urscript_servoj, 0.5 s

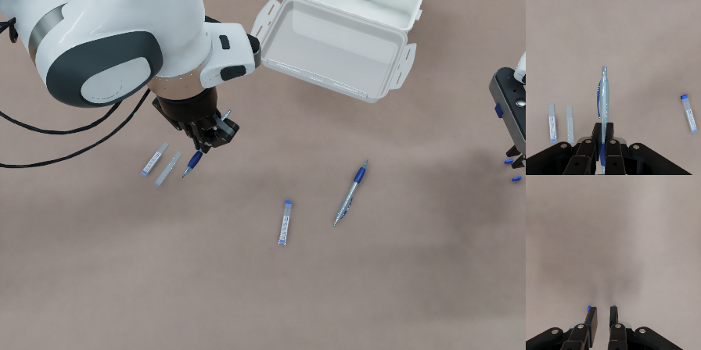R joints 42 5 -25 -154 13 157 -96, 395 -422 48, -1 3 -100, 98 19 0, 17. L joints -18 23 -31 -121 14 142 -28, 384 79 103, -1 -7 -100, -51 -86 6, 8. Camera 0 -3 799, 43 -1 -90, 0 -100 1
servoj([0.7357, 0.0822, -0.4383, -2.6870, 0.2259, 2.7393, -1.6775]) # right
rq_move(204) # right
servoj([-0.3216, 0.3969, -0.5461, -2.1042, 0.2413, 2.4775, -0.4881]) # left
rq_move(232) # left

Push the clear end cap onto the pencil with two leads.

servoj([0.7083, 0.1448, -0.4366, -2.6547, 0.2227, 2.7673, -1.6918]) # right
rq_move(206) # right
servoj([-0.4365, 0.5541, -0.4277, -2.0161, 0.3823, 2.4908, -0.6027]) # left
rq_move(240) # left
